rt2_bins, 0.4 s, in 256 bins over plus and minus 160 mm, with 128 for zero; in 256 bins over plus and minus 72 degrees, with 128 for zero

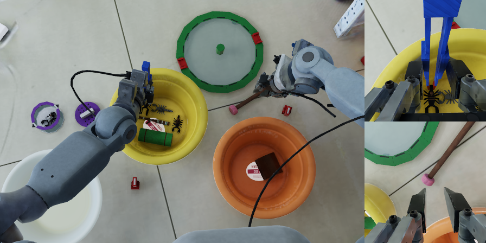R 494 -195 151, 9 27 -96, -38 -88 -28, 23. L 553 131 147, 63 -23 -74, -31 -95 3, 25. Camera 112 53 1433, 23 -1 -97, -6 -100 0

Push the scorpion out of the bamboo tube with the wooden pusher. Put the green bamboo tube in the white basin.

0 164 85 78 120 140 79 195 128 128 128 128 128 128 225
